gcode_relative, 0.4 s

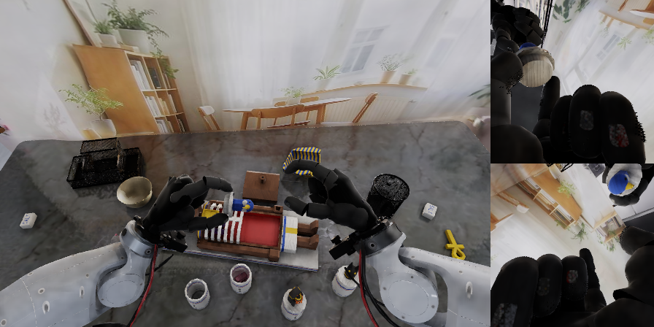R 413 -97 279, 8 99 7, -98 9 -17, 47, tips -26 -121 219, -10 -174 206, -6 -114 116, 1 -118 100, 4 -112 83. L 400 23 254, -16 -98 -7, 83 -17 53, 36, tips -20 143 198, -9 182 189, -14 134 98, -5 130 90, 3 129 80. Camera 93 -19 711, 66 1 -75, -1 -100 -2

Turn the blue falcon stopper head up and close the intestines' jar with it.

T1 G91 G1 X3.3 Y13.6 Z8.7 A3.9 B-0.9 C0.8 S49.7
T2 G91 G1 X12.9 Y-10.7 Z13.7 A-12.0 B2.1 C-0.2 S0.0
